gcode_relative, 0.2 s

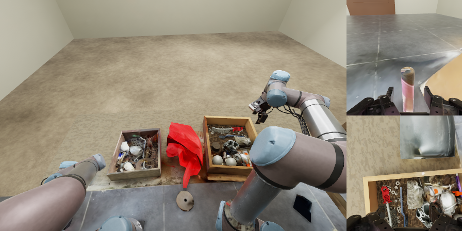R 595 -427 234, 0 1 -100, -99 13 0, 82. L -6 629 76, -81 11 -58, 14 99 0, 59. Camera -47 60 922, 69 4 -72, 4 -100 -2

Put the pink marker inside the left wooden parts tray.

T1 G91 G1 X0.0 Y0.0 Z0.0 A0.0 B0.0 C0.0 S82.0
T2 G91 G1 X-2.3 Y0.3 Z-1.4 A0.0 B0.0 C0.0 S59.7
